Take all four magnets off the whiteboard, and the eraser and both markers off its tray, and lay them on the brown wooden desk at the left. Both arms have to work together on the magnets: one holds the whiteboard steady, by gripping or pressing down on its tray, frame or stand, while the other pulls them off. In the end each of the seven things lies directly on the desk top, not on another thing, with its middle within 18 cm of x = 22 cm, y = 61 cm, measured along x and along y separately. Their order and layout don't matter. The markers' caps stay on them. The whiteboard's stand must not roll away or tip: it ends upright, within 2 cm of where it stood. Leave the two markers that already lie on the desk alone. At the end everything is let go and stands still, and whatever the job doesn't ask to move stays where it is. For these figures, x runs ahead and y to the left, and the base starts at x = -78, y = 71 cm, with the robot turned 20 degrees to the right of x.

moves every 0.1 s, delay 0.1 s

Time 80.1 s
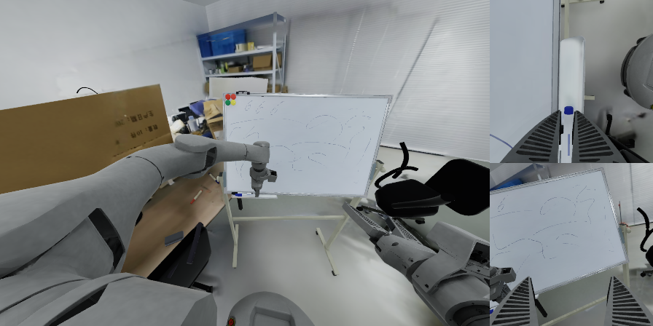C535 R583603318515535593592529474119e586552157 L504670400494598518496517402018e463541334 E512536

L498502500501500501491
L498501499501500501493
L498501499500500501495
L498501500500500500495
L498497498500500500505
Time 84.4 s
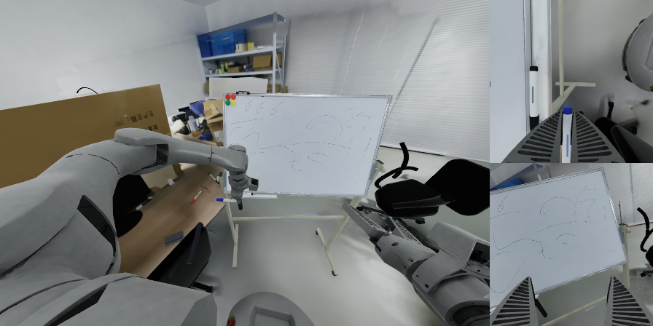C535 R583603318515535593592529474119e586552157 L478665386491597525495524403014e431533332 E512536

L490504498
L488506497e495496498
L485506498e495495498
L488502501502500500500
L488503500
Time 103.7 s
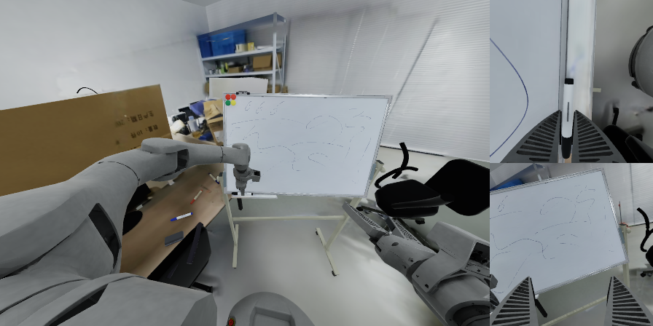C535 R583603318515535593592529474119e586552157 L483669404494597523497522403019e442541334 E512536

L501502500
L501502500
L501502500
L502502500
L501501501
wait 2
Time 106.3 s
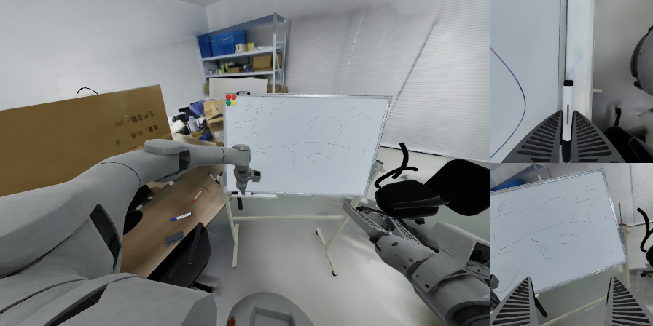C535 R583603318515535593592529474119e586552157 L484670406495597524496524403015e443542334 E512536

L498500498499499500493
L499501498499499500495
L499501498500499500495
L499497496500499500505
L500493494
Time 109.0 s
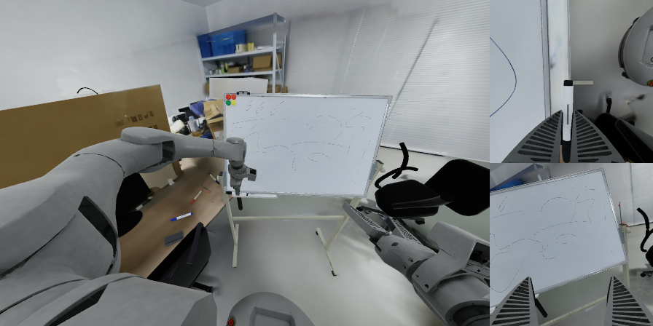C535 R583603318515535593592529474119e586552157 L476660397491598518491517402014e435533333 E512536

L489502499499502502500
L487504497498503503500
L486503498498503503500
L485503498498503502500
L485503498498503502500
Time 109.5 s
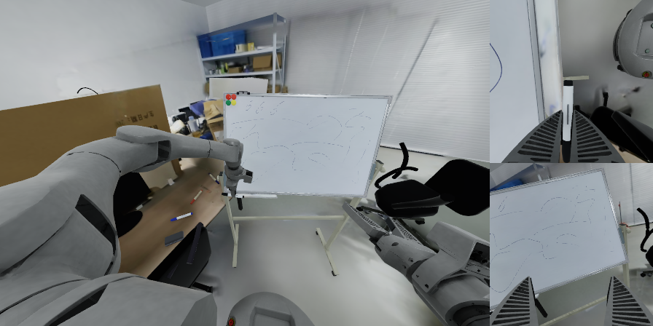C535 R583603318515535593592529474119e586552157 L470661394488598514487513402014e433532332 E512536

L485503498498503503500
L486503498499503503500
L489502500499503502500
L489503498498503501500
L486503498498503502500
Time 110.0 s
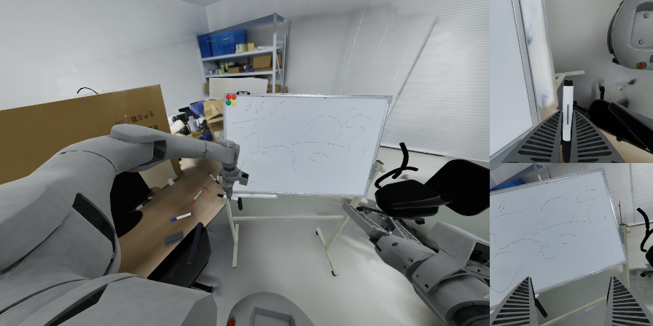C535 R583603318515535593592529474119e586552157 L464662392485598511482509402014e431531332 E512536

L483504498499503503500
L485503498499503503500
L486503496498503502500
L486503497498503502500
L485504497498503502500
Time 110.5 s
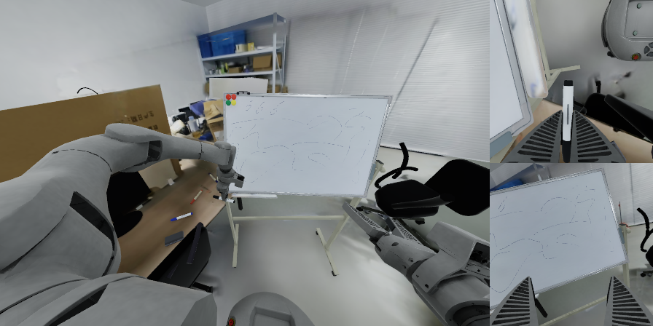C535 R583603318515535593592529474119e586552157 L457664390482598509479505402014e429530331 E512536

L489503498498503502500
L488503498499502502500
L486504499499502502500
L484505498499502502500
L484504498499502502500
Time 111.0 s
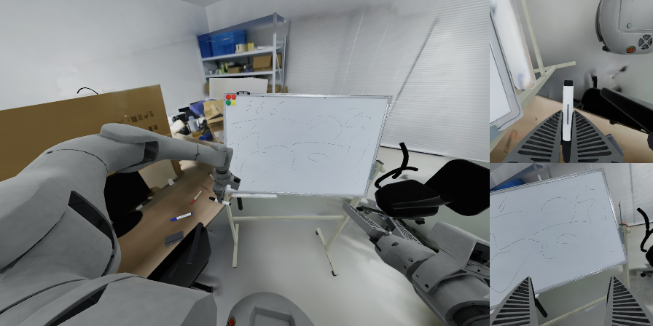C535 R583603318515535593592529474119e586552157 L451665388480598507476502403014e427530330 E512536

L484504498499502502500
L485505497498502502500
L485505496498502502500
L487504499
L487504499
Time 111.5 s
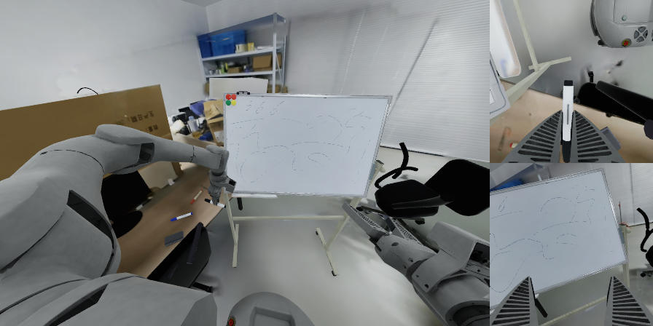C535 R583603318515535593592529474119e586552157 L444667386477597505474499403014e425530330 E512536

L486505499e498497500
L485506499e499497500
L488503500500501501500
L487504499
L486506498
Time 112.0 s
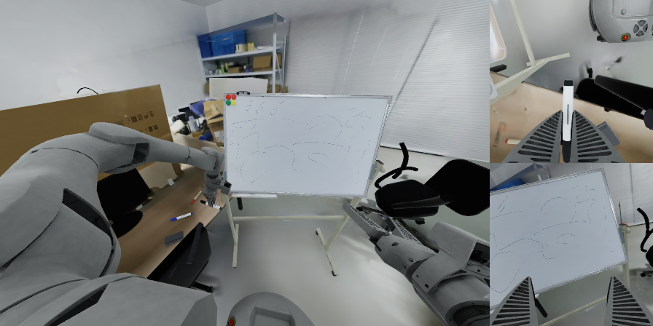C535 R583603318515535593592529474119e586552157 L438669385476597504474498403014e423529329 E512536

L485506499
L488505499
L488505499500500501500
L486506499
L484508499501500501500
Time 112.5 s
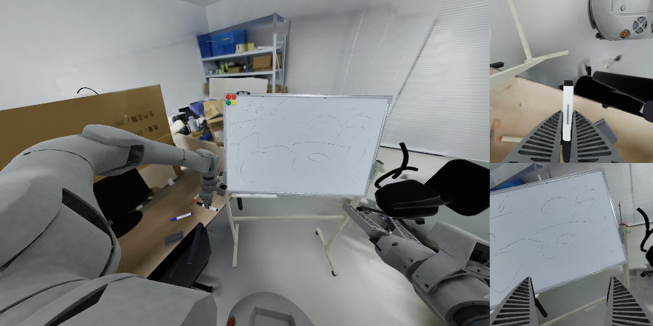C535 R583603318515535593592529474119e586552157 L432670384476597504475498403014e420530328 E512536

L483509498
L484508497500499500500
L485508497
L484508498501499500500
L486508498
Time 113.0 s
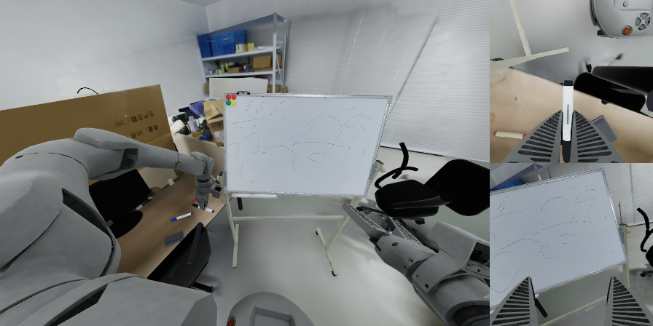C535 R583603318515535593592529474119e586552157 L425673384476597505477499403014e417531326 E512536

L487508498501499500500
L486509499501498500500
L485509498501498500500
L485509498502498499500
L485509498502498499500
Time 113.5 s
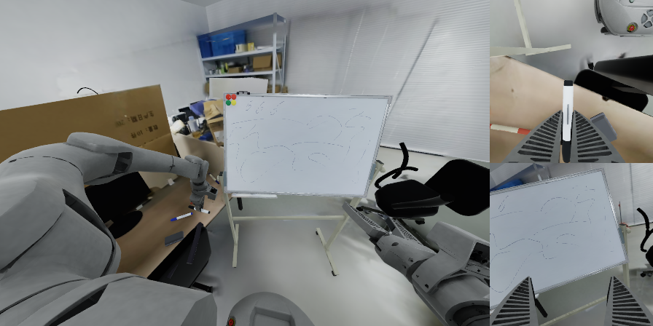C535 R583603318515535593592529474119e586552157 L418676384476597508482503402014e413532324 E512536

L486510496501498499500
L486510497501498499500
L489508498
L489508498501498499500
L488509499502497498500e490508493
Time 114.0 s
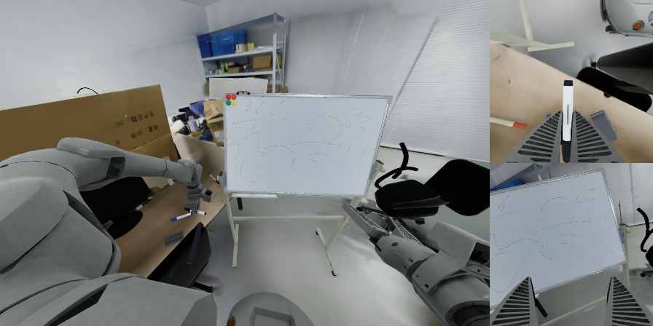C535 R583603318515535593592529474119e586552157 L412679383477597509485506401014e410534321 E512536

L486510499503496498500e489509492
L483511497502496499500
L484510498502496499500
L486510499503496498500
L486510498503497498500
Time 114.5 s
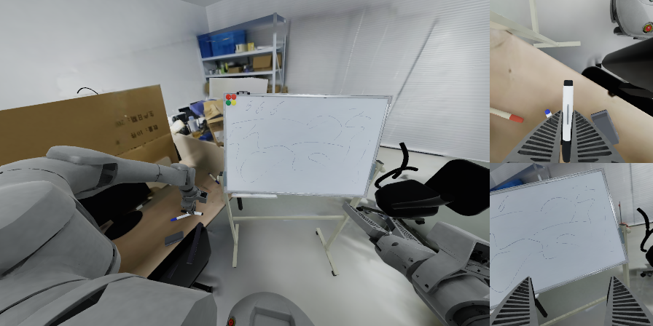C535 R583603318515535593592529474119e586552157 L406682384480597513492511401014e406536318 E512536

L489508498501498499500
L490508499501497499500
L489509500503496498500
L486510499503496498500
L485511498502496498500
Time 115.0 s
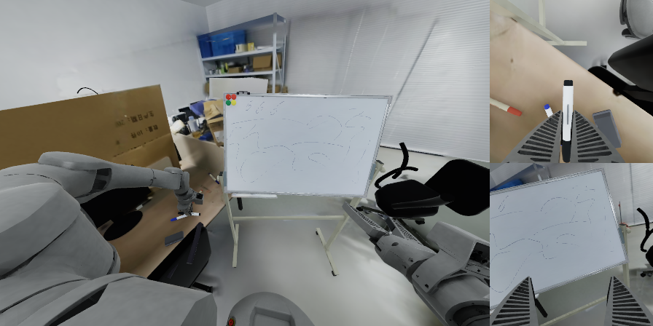C535 R583603318515535593592529474119e586552157 L400686384482597517500517401014e403539315 E512536

L486510499503496498500
L486510499503496498500
L486510498503496498500
L490508498
L490508498501498499500
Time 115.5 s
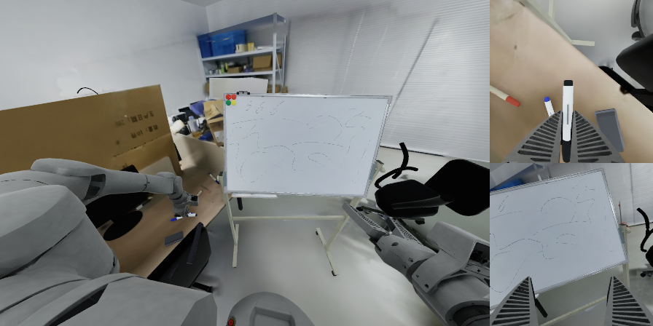C535 R583603318515535593592529474119e586552157 L394689385483596521507522403014e401541313 E512536

L489508500502497498500
L487510499503496498500
L486510499503496498500
L486510498503496498500
L486510499503496498500
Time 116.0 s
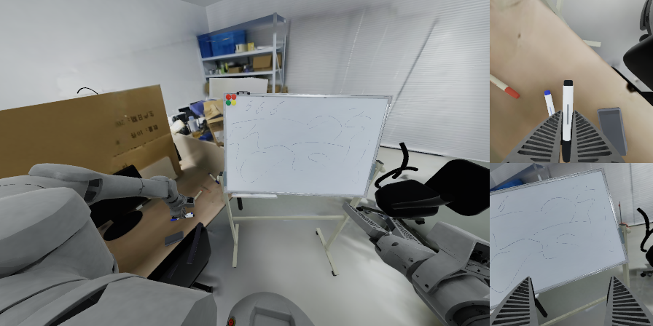C535 R583603318515535593592529474119e586552157 L388692385485596525515527405014e400543311 E512536

L486510499502496498500
L490508498501498499500
L491508499502498499500
L490508500503497498500
L486510499503496498500
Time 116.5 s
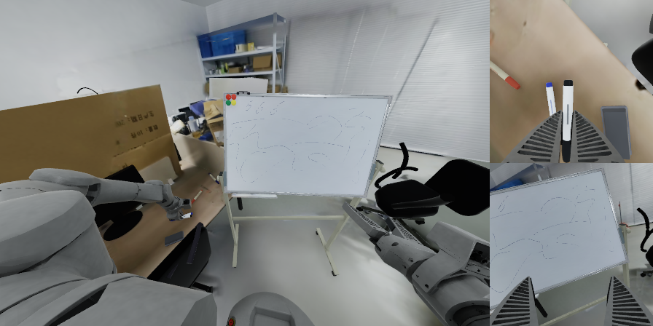C535 R583603318515535593592529474119e586552157 L382695386486595528521531407014e399546310 E512536

L486510498503496498500
L487510498503496498500
L487510499503496498500
L487510499502496498500
L492508499
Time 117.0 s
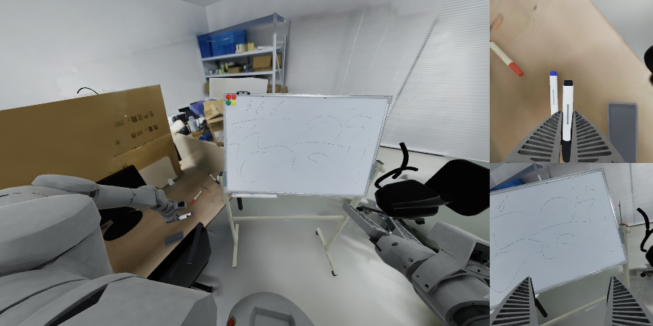C535 R583603318515535593592529474119e586552157 L375699386487594532530535411014e399549310 E512536

L496509500501499499500
L498511501
L497513499
L498512500501500500500
L499511500
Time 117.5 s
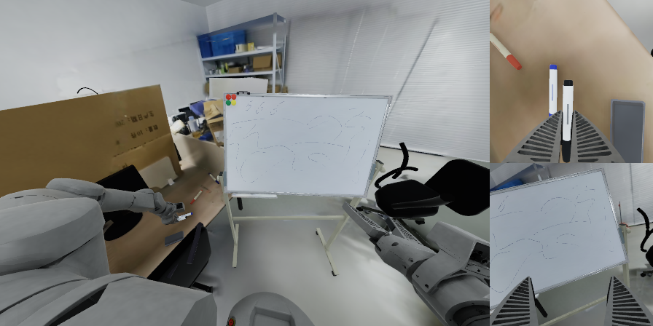C535 R583603318515535593592529474119e586552157 L373703386487593534532536412014e401553310 E512536

L499510499501500499500
L499509500
L499508499
L501506500500500500500
L501506500
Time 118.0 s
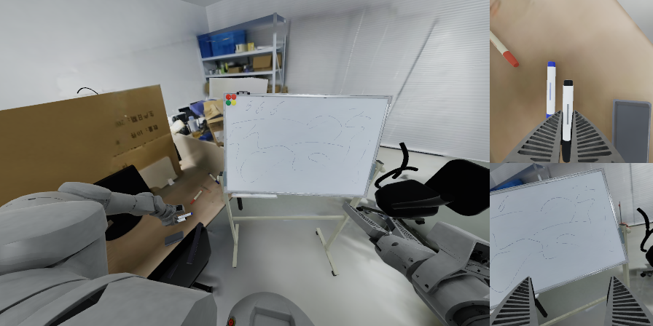C535 R583603318515535593592529474119e586552157 L372706386488593535533537413014e403556311 E512536

L501507500
L501507500
L502507500
L502507500
L502507500
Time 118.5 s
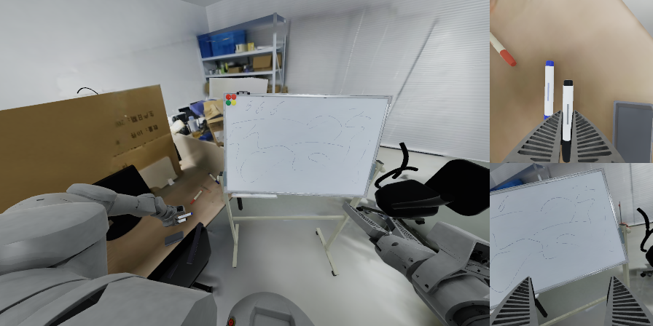C535 R583603318515535593592529474119e586552157 L372708387487593535533537413014e405559312 E512536

L502506500
L502507500
L502507500
L502508499
L502506499
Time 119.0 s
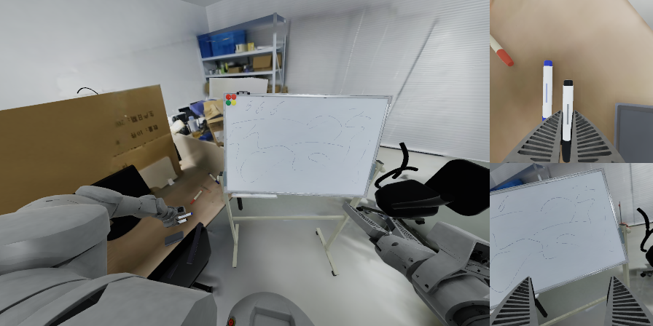C535 R583603318515535593592529474119e586552157 L372711387487593535533537413014e407561313 E512536

L502504498
L502503499
L502502499
L502502499
L502502499
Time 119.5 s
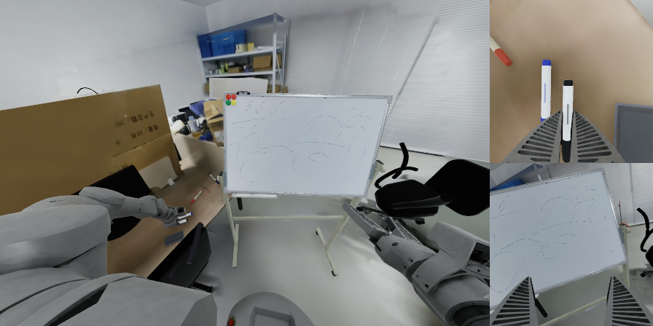C535 R583603318515535593592529474119e586552157 L372711387487593535533537413014e408563313 E512536

L502502499
hold
hold
hold
L500501500500500500521
L500501500500500500521
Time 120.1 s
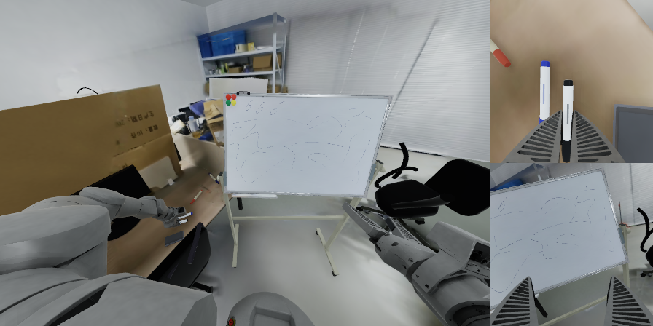C535 R583603318515535593592529474119e586552157 L372712387488593535533537413017e408563313 E512536

L499500500500500500513
hold
hold
hold
hold
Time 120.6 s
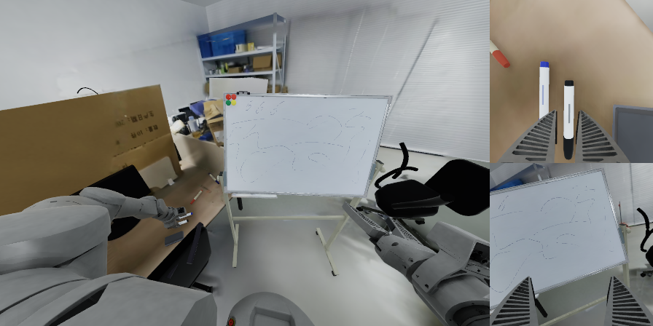C535 R583603318515535593592529474119e586552157 L372712387488593535533537413033e407562312 E512536

L501488498
L502475496
L512463503501497500500
L523458510502494500500
L534457514502492500500
L537457515501491500500
